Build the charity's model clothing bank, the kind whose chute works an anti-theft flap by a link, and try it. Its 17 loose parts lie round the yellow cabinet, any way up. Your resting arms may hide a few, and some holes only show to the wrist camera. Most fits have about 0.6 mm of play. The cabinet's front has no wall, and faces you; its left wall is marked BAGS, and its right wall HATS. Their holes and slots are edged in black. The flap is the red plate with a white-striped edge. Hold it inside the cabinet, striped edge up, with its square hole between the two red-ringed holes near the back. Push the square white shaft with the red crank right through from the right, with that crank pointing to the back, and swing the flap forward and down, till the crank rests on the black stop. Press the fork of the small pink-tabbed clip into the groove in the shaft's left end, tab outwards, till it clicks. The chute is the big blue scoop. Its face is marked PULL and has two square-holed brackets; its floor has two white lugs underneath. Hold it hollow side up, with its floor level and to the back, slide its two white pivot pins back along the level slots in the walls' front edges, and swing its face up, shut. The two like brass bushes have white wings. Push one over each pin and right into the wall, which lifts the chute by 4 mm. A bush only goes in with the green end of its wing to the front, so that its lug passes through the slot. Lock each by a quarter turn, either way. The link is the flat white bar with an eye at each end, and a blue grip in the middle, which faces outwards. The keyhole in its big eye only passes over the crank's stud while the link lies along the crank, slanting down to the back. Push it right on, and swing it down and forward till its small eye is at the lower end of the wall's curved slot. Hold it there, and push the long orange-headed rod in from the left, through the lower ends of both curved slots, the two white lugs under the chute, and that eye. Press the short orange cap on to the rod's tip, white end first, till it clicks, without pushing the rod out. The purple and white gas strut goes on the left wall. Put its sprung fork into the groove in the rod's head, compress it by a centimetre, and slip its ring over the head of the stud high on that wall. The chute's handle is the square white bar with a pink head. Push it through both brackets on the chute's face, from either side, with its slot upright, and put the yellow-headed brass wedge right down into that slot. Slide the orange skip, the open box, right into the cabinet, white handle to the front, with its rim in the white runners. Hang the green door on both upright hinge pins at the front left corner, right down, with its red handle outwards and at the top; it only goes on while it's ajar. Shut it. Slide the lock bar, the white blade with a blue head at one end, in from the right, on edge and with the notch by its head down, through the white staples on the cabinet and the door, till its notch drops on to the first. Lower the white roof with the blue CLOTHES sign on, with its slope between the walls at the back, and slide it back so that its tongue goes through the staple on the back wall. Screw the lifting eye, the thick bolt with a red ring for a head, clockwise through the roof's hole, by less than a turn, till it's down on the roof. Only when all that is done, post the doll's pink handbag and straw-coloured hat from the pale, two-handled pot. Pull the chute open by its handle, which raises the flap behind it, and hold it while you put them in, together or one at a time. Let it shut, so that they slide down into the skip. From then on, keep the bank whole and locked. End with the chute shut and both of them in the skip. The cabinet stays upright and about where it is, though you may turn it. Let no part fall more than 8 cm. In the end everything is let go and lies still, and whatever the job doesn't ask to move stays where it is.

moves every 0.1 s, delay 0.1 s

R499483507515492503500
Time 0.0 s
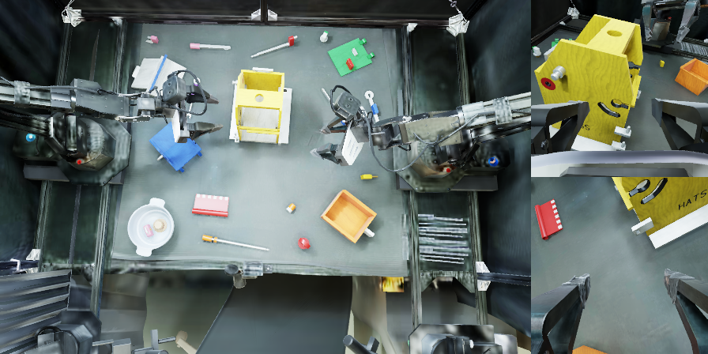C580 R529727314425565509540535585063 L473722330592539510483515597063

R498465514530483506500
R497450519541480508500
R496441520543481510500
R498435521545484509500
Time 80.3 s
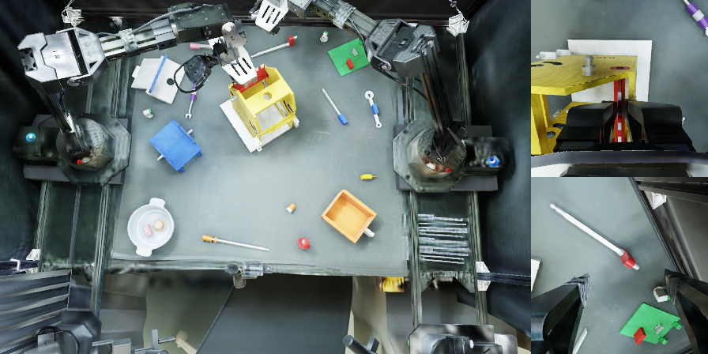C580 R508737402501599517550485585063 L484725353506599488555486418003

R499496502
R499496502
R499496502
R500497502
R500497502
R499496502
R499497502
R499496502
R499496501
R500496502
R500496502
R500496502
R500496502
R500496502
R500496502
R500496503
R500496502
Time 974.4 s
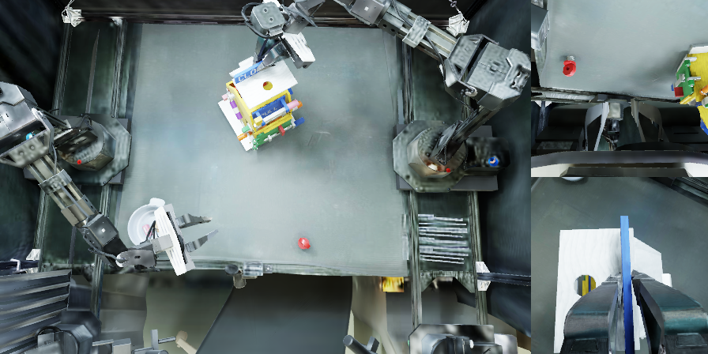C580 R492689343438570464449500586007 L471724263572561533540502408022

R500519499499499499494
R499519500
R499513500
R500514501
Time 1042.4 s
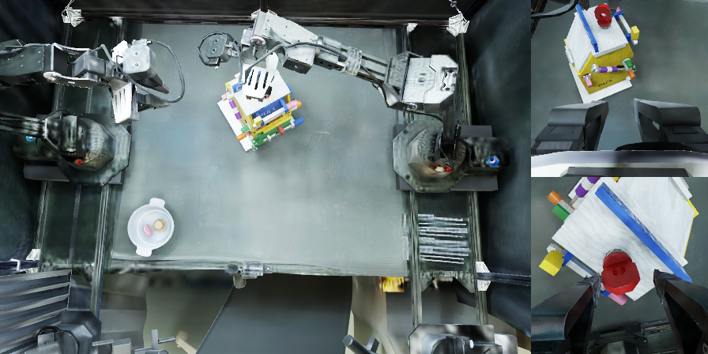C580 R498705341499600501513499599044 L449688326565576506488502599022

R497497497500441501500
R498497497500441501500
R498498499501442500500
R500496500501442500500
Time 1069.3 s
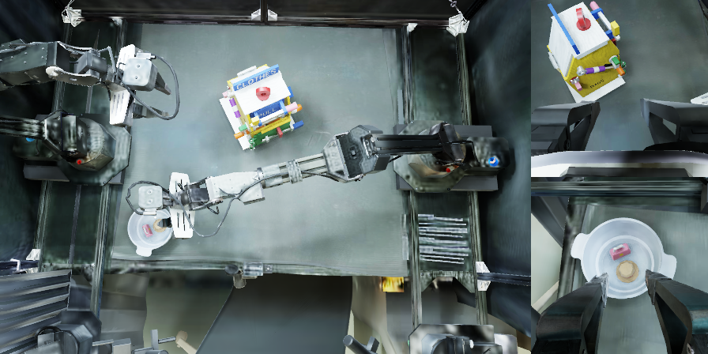C580 R432732266429567480485513598030 L448692323563578495516494598041

R514417464507488513500 L488538463507545504500
R516416470507489514500 L487543457507546505500
R516415476508490515500 L486546454508546505500
R517415483508491515500 L485548450508547504500
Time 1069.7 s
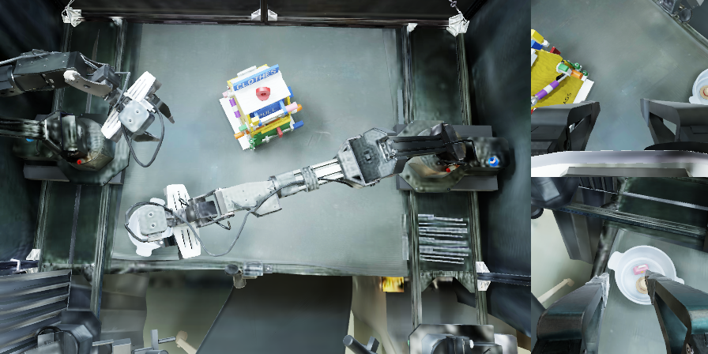C580 R437708255424561476472502596030 L444705311550582472567484573041

R518416487509492515500 L484550448509548505500
R519415495510494516500 L484550449509548505500
R520415501510495517500 L483551450509548505500
R519418508511496517500 L482550452510547505500
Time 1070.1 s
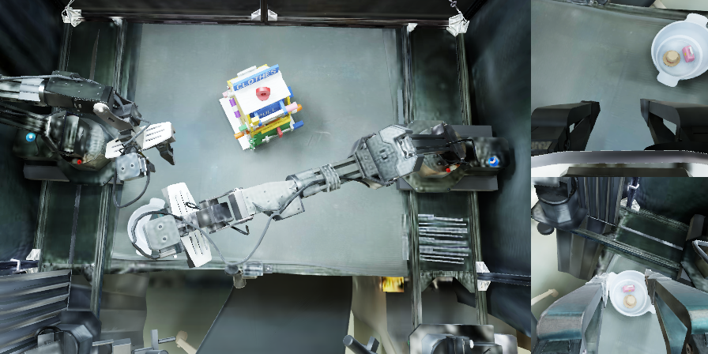C580 R442683253417551477465485592030 L439722294525588460596481519041

R519420513511497517500 L482548453510547505500
R518423521511500516500 L482546457511547505500
R518424525512501517500 L483542460511548504500
R517427532513503517500 L487535464510548503500
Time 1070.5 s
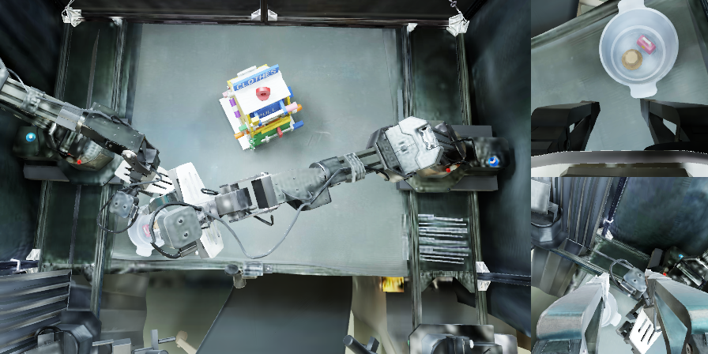C580 R448659259410539482467466588030 L434739279496594466591489459041

R516430538513504517500 L489531467510548503500
R515433544513506516500 L491522475509540503500
R515436548513507516500 L492514482507533502500
R514442551514509515500 L495506491504519501500
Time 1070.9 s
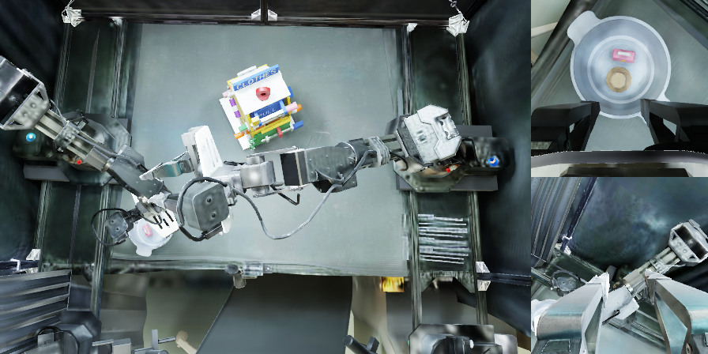C580 R453637272403525491479447582030 L430750269479597485556499417041

R516443552514509515500 L497500496502508501500
R515451553516510513500 L498498498
R515454553516511512500 L498497499
R516457554517512511500 L498497498
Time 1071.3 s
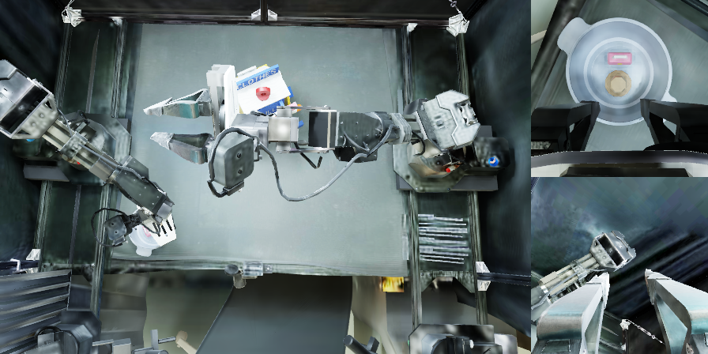C580 R459617291400508506499431572030 L430752267477597490547502412041

R517459555518513510500 L498496498
R518461556519514510500 L498496498
R519463556519514509500 L497496498
R521464556521515508500 L497497498
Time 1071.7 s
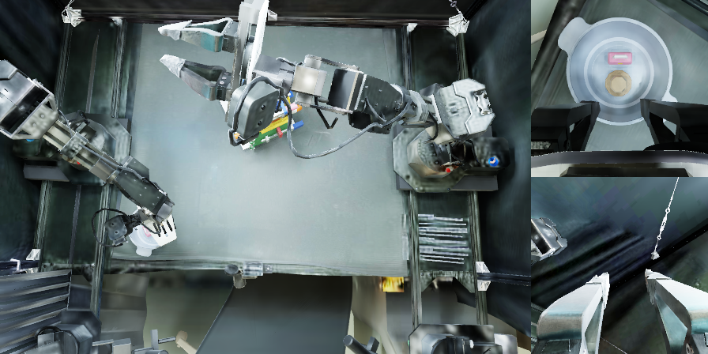C580 R467601310403492521519418554030 L430752267477597490547502412041

R522466556522516507500 L497497498
R524468556524517506500 L497497499
R525469556525518505500 L497497499
R526471556528519503500 L497497498
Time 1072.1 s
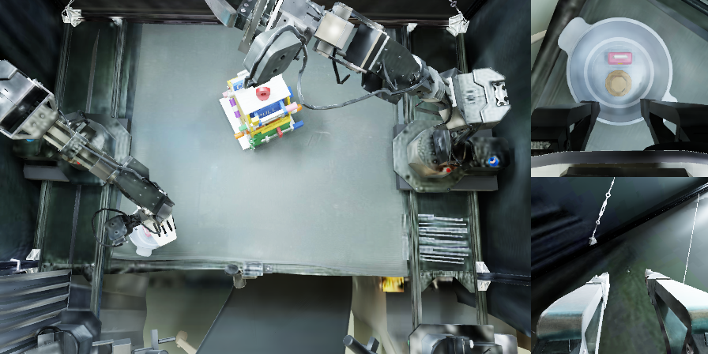C580 R477588330410475536535410525030 L430752267477597490547502412041

R526474557530520502500 L497497498
R526479557534521499500 L497497498
R527482558538523496500 L497496499
R520498556540522489500 L498496498
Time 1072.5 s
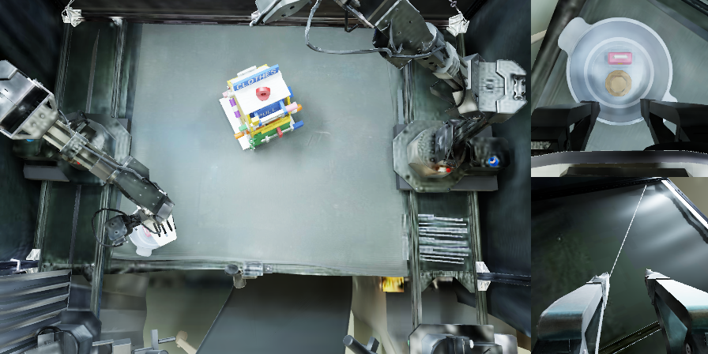C580 R488577351421457544538410480030 L430752267477597490547502412041

R515511555542521484500 L497497499
R506531552539517479500 L497497499
R498548551536514475500 L498497499
R492562544528508474500 L498496498
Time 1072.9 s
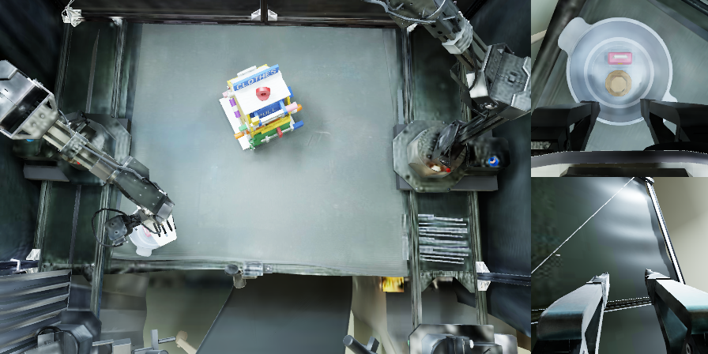C580 R496580369423451540511428432030 L430752267477597490547502412041

R492568538521504475500 L497497498
R492572532513500477500 L497497498
R493573527509498478500 L497497498
R495575524506496479500 L497497498
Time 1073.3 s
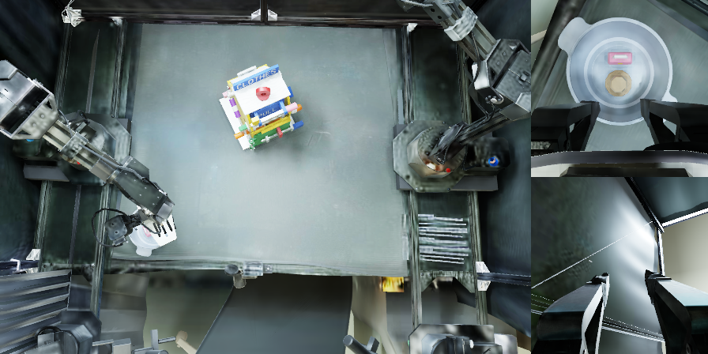C580 R494602381412465532489448416030 L430752267477597490547502412041

R498577523503496480500 L497497498
R500578518501494481500 L497497498
R502577514499493482500 L498496499
R505578510496492484500 L499497499
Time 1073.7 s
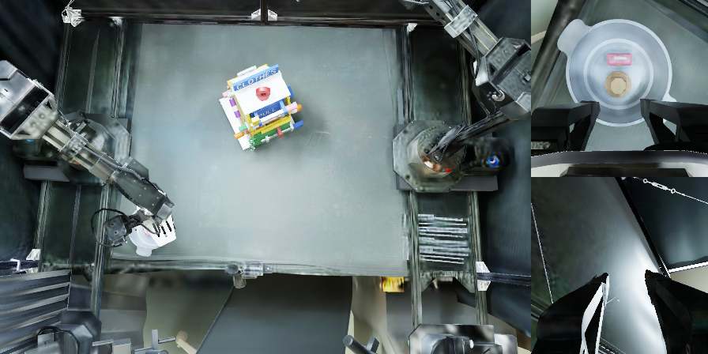C580 R495627387404486525484454413030 L430752267477597490547503412041

R506578506494492485500 L500497499
R508577500492491486500 L500498499
R510575496491490487500 L500497499
R512576492489490488500 L500498499
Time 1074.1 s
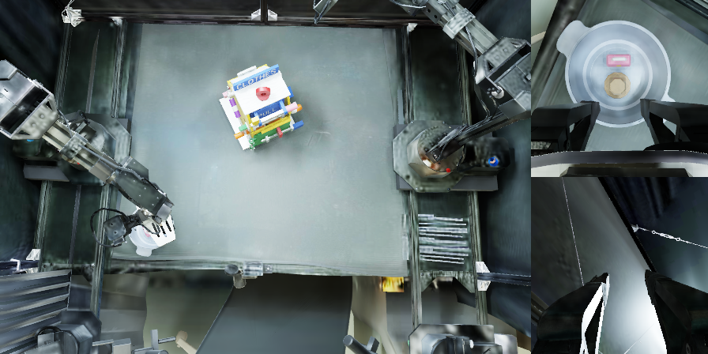C580 R498653387401504515485451414030 L429752267476597491547503412041

R513575488486489489500 L500497499
R513573482484489490500 L500498499
R515573478482489491500 L500498499
R515572472479489492500 L501497499
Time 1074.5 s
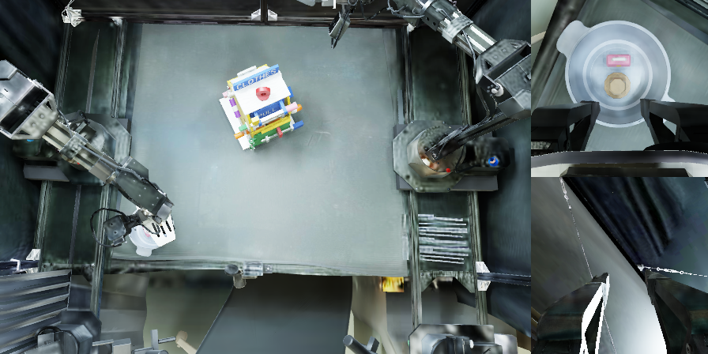C580 R504675380402517500490440420030 L429752267476597491547503412041

R516569468477488494500 L500498499
R517563462474488495500 L500498499
R518558458473489496500 L501498499
R519553452470490497500 L500498499
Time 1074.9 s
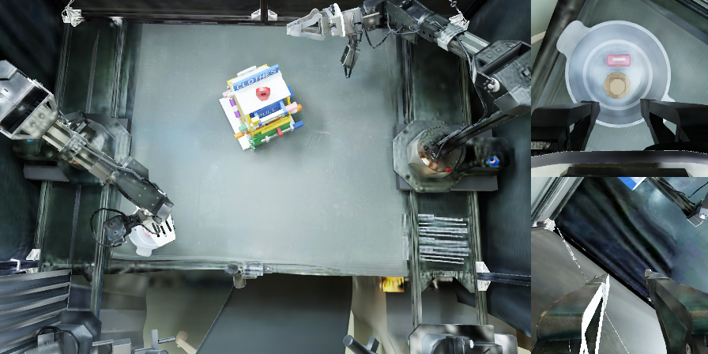C580 R510696367404521480496423437030 L429752267476597491547503412041

R519549449467491498500 L500498499
R519543445464492499500 L501498499
R520539441462492499500 L500498499
R516530447466493498500 L500498499
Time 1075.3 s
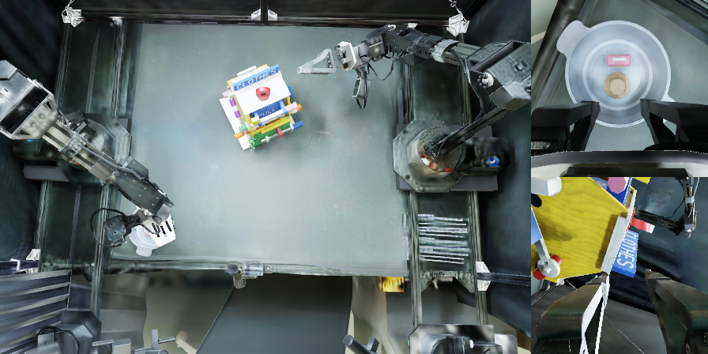C580 R518710348408511463501405468030 L429752267476597491547503412041

R513523455471495498500 L500498499
R507516475481498498500 L500498499
R503511489489499498500 L500498499
R500509497494500498500 L500498499
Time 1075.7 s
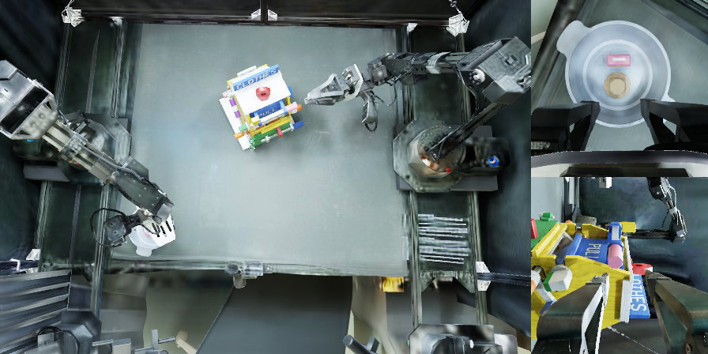C580 R522714335410500456503400494030 L429752267476597491547503412041

R499508498496500498500 L501497499
R500509498496500497500 L500498499
R499509498496500497500 L500498499
R499508498496500498500
R499508498496500498500
R500509498496500498500
R499508498496500498500
R499508499496500498500
R499508498496499498500
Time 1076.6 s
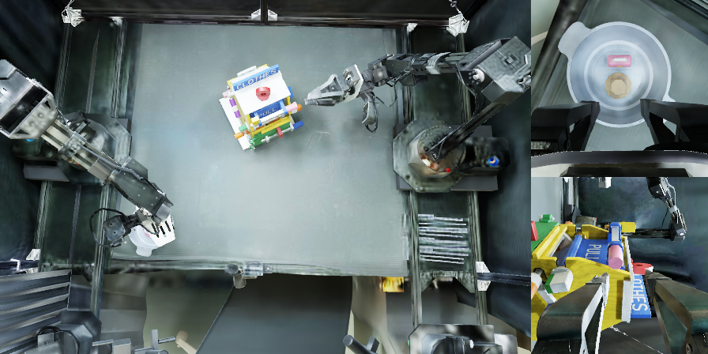C580 R522714335410500457502400495030 L429751267477597490547502412041

R499508498496499498500
R499509498496499498500
R500509498496500498500
R500509498497500498500
R499508498497500498500
R499508499497500498500
R499508499497500498500
R499508498497500498500
R499508498497500498500
R499508498497500498500
R499508498497500498500
R499508498497500498500
R500508498497499498500
R495510495495499497500 L499508500
R491512492494499497500 L497515499
R488514491493499496500 L495521499
R488513493493499496500 L492521500
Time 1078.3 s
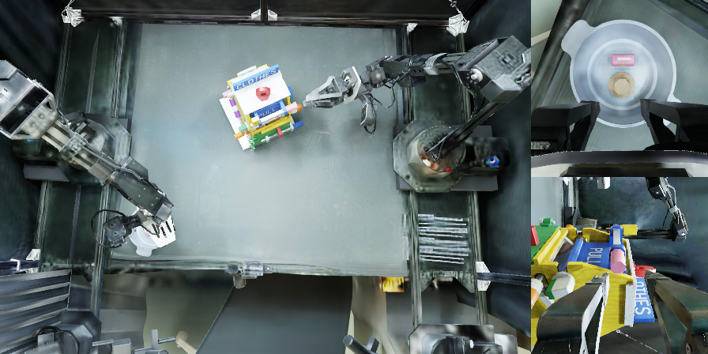C580 R521715334410500456502400498030 L430753266478597489547500412041

R489513494494499496500 L492519501501501501500
R492510497495500497500 L492515502
R495508499497500498500 L493513502
R496507500497500498500 L493513502
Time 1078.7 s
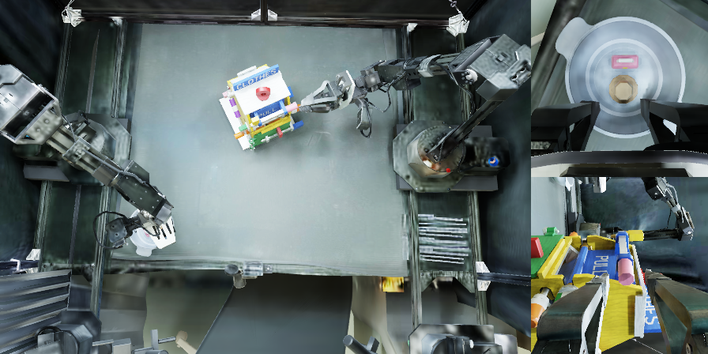C580 R519717332410500455500400501030 L429757265479597488547500412041

R497507500497500498500 L492514502
R497507500497500498500 L492514502
R497508501497500498500 L492514503
R497508501497500498500 L494511503
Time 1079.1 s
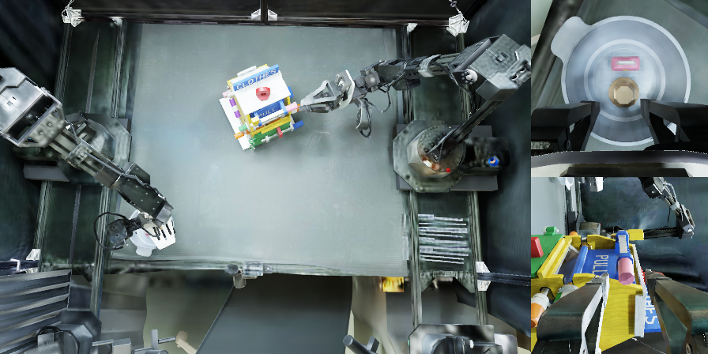C580 R519717332410500456500400501030 L428760265479597488547499412041

R497507500497500498500 L494508503
R497507500497500498500 L494506503
R497506500497500498500 L494506504
R497507499497499498500 L494506503
R497507500 L495506503
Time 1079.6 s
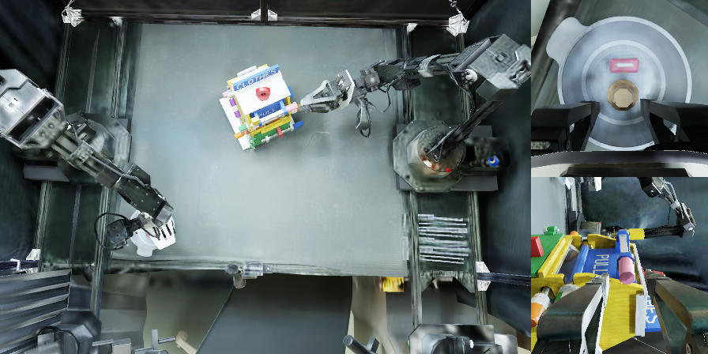C580 R519717332410500456499400502030 L428761265479597488547499412041

R497507499 L494506504
R497507499 L494505503
R497506500 L495505503
R497506499 L494505503
R497506499 L494505503
R497507499 L495505503
R498506500 L495505503
R498505500 L495506504
R498505500 L494505504
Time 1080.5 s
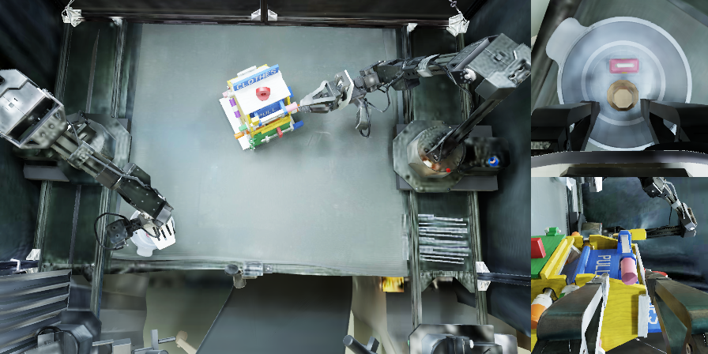C580 R518717332410500456499400502030 L428761265479597488547500411041

R498504500 L495505503
R498504500 L495506504
R498504500 L495505503
R499504499 L494505503
R499504500 L495505503
R498504500 L495505503
R498504500 L495505504
R499504499 L495505503
R498504499 L495505504
R499504499 L495506504
R499504500 L495505503
R496503499499500500500 L493508504
R493502498 L493509504
R493501499 L492509505502501503500
R492502499500500500500 L492510505502501503500
R491502499 L490511505502501503500
R492502499 L492510505502500502500
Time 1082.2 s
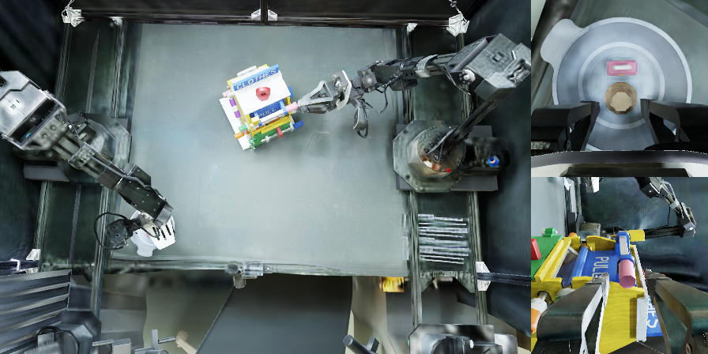C580 R516717332410500456499400502030 L427762265478597489546500411041

R492503498 L493509504
R492504497 L492510504502501502500
R493504498 L492510504502501502500
R495505498 L492511504502501502500
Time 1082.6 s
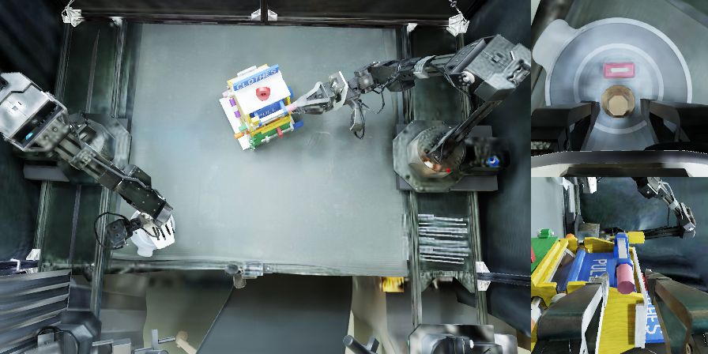C580 R514716331410500455500400501030 L427764265477597489546501411041

R496504500 L491512504502500502500
R497504500 L492510503
R498505501 L493507504
R498505501 L494506504
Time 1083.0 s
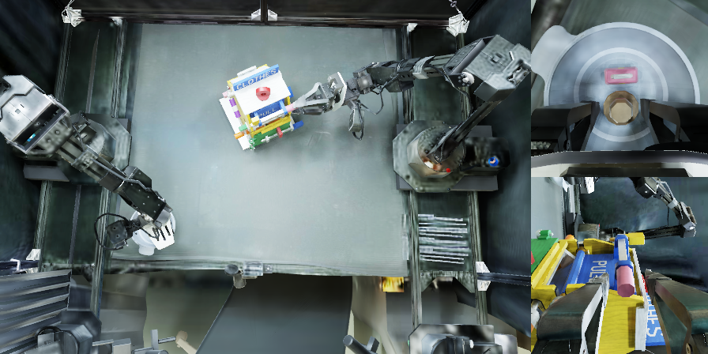C580 R514716330410500456500400501030 L426765265477597489546501411041

R498505501 L494505504
R498504501 L494505505
R498504501 L494505504
R498503500 L494505505
R498503500 L494505504
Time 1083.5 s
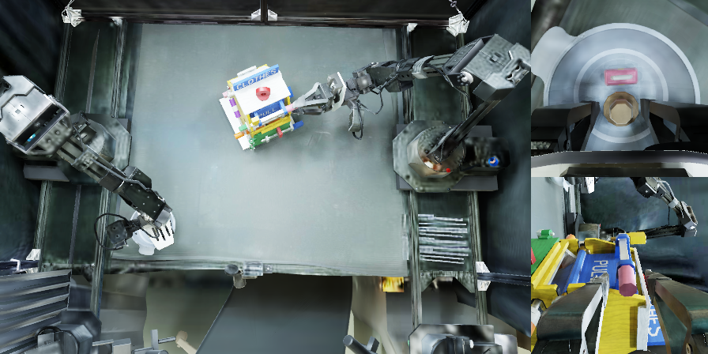C580 R514717331410500456499400502030 L426766265477597489546501411041

R498504500 L494505504
R498503499 L494505504
R498503500 L495505504
R499502500 L494505504
R499503500 L494505504
R499502500 L494505505
R499503500 L494505504
R499502500 L495505504
R499503500 L495505504
R499502500 L495505504
R498503500 L494505505
R499502500 L494505504
R499502500 L494505504
R499503500 L494505504
R499502500 L494505505
R499502500 L494505504
R499503500 L494505505
R498503499500500500479 L497503502501500501468
R498503500500500500479 L499501501501500500468
R499502500500500500489 L498501501501500500481
R499503499500500499495 L498502501501500501488
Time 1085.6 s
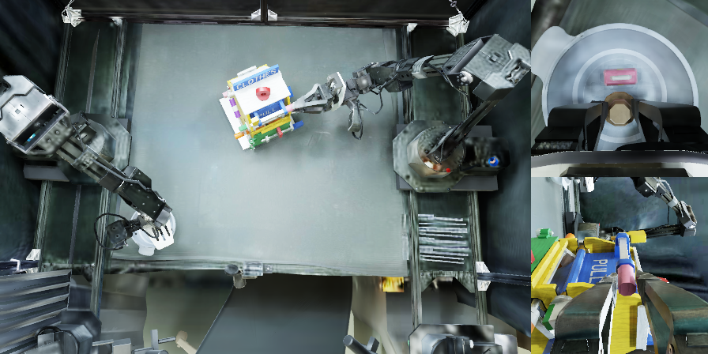C580 R514717331410499456500400502015 L426766265477597489546501411022

R499504499499500499495 L498502501500500501488
R499503500500500499494 L498502501500500501488
R499503499 L499502502
R499503500 L498502502
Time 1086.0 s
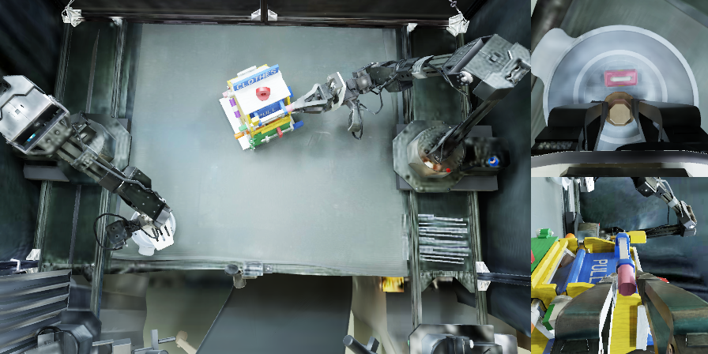C580 R514717331410499456500400502015 L426765265477597489545501411022

R499503499 L498502502
R499503499 L498502502
R499503500 L499502502
R499503500 L499502502
R499504499 L499502502
R499503499 L498502502
R499503499 L499502502
R499503500 L499502502
R499503499 L499502502
R499504499 L498503502
R499503499 L499502502
R499503499 L499502502
R499504499 L499502502
R499503500 L498503503
R499503500 L499502502
R499503499 L499502502
R499504499 L499502502
R499503500 L498502502
R499503499 L499502502
R499503499 L499502502
R499503500 L499502502
R499504499 L498503503
R500504498501500500490 L499499502
R500504497503500501490 L498496502
R500505497504500501490 L500493502
R501505495504500501490 L501491501
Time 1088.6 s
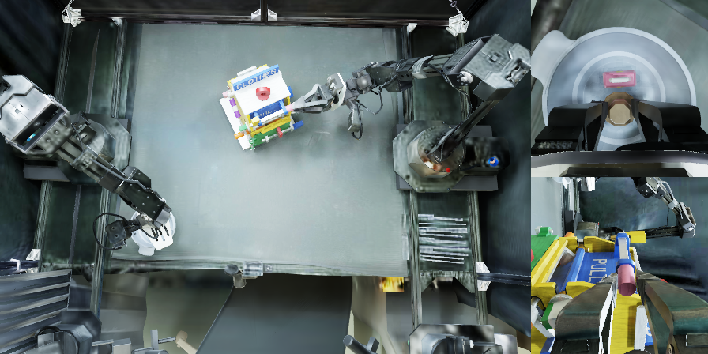C580 R514717331410500456501400499015 L425765265476597489545501411022

R501506494504500502490 L500491501
R501506494505500502490 L500491501
R502506495504500501490 L501491501
R502506494503500501490 L501492501
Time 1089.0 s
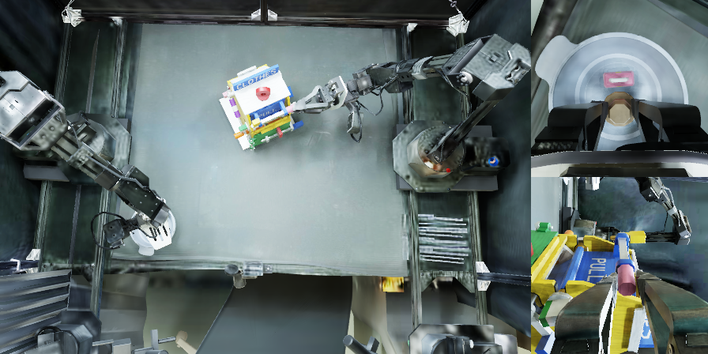C580 R514717330410500456505400491015 L425762265476597489545501410022

R502506494503500501490 L500492501
R502507494504500501490 L501491501
R501506494504500501490 L500491500
R501506494504500501490 L501491501
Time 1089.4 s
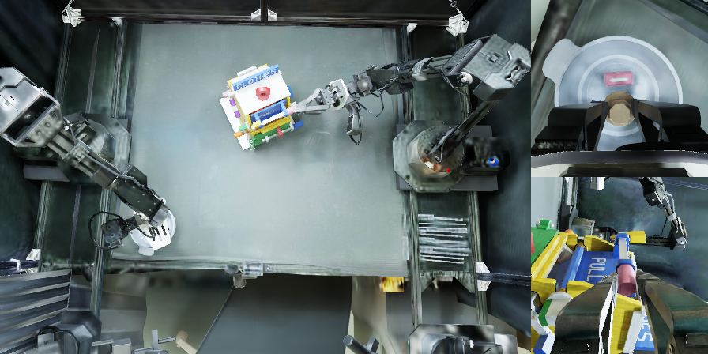C580 R514717329410500456507401485015 L425759265476597489545501410022

R502508494504500501490 L501491501
R502508493504499501490 L500491501
R502507495503499501490 L501491501
R502507495503500501490 L501492501
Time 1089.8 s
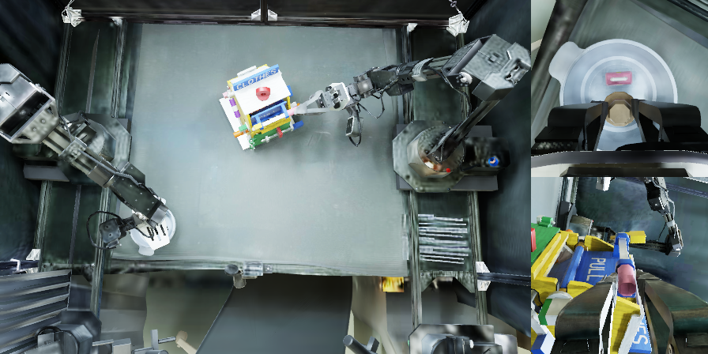C580 R515718329410500456510403479014 L425756265476597489545501410022

R502508494503500501490 L501492500
R502508494503500501490 L501491500
R501508494504500501490 L501491500
R502508494504500501490 L500491501
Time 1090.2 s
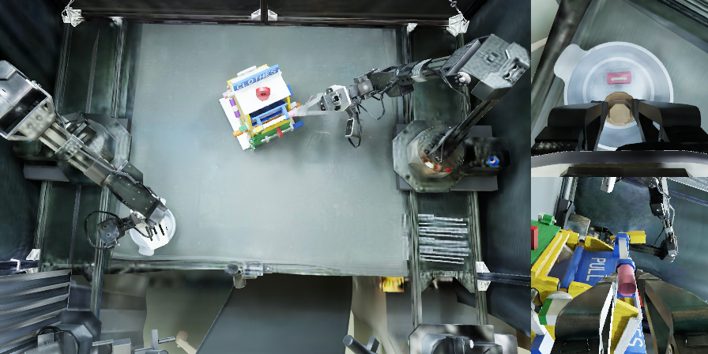C580 R515719328410500456513405473014 L425753265476597489545501411022

R502508495504500501490 L501491501
R502507495504499501490 L501491501
R502507495504500501490 L501491500
R502507495503500501490 L501492500
